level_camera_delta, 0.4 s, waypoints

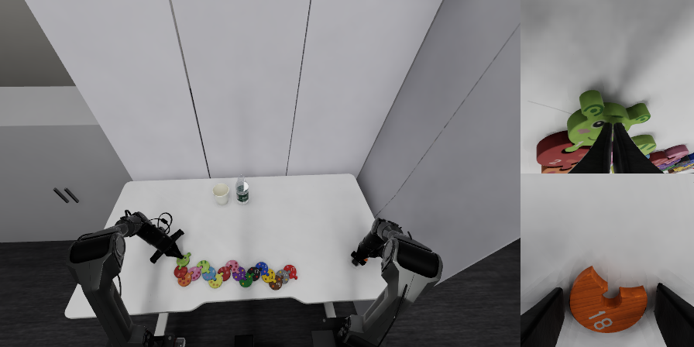R 410 868 372, 0 100 0, -77 0 -64, 63. L -302 854 369, 52 84 -16, 65 -27 71, 0. Camera 880, 1 72 69, 100 -1 0

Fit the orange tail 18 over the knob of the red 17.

R500500502500501500481 L498504498500501502500
